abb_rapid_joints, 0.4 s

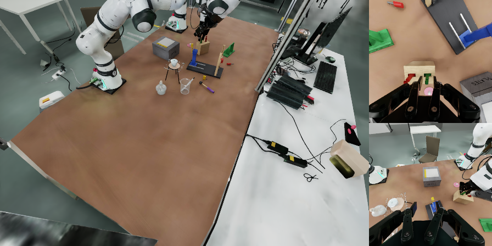R joints 14 47 39 -56 5 77 -120, 436 -46 313, -61 13 -79, 20 98 1, 58. L joints 3 5 -42 -140 4 142 -13, 370 223 133, -3 -1 -100, -48 -88 2, 35. Camera 860 -1147 876, -22 54 -81, 89 46 7
T_ROB_R: MoveAbsJ [14.3,47.5,38.5,-56.3,5.0,77.0,-120.1], vmax, fine, tool0;
T_ROB_R: g_MoveTo 58.0;
T_ROB_L: MoveAbsJ [2.8,5.4,-42.4,-139.7,4.1,142.4,-13.0], vmax, fine, tool0;
T_ROB_L: g_MoveTo 35.2;

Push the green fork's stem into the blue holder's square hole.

T_ROB_R: g_MoveTo 58.1;
T_ROB_L: MoveAbsJ [2.9,4.6,-42.6,-139.8,5.6,143.2,-14.7], vmax, fine, tool0;
T_ROB_L: g_MoveTo 0.0;
